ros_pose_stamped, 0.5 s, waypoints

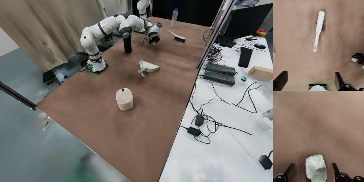R 330 216 23, -30 39 -87, 72 69 6, 72. L 534 513 482, -13 0 -99, -4 -100 0, 88. Camera 887 -1142 830, -33 51 -79, 86 51 -3
right_pose: {position: {x: 0.3296, y: 0.2156, z: 0.0229}, orientation: {x: -0.370, y: -0.893, z: -0.125, w: 0.222}}
right_gripper: {position: 0.0719}
left_pose: {position: {x: 0.5343, y: 0.5135, z: 0.4818}, orientation: {x: 0.998, y: -0.019, z: -0.066, w: 0.000}}
left_gripper: {position: 0.0884}

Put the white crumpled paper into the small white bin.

right_pose: {position: {x: 0.3353, y: 0.2180, z: 0.0215}, orientation: {x: -0.385, y: -0.889, z: -0.132, w: 0.212}}
right_gripper: {position: 0.0717}
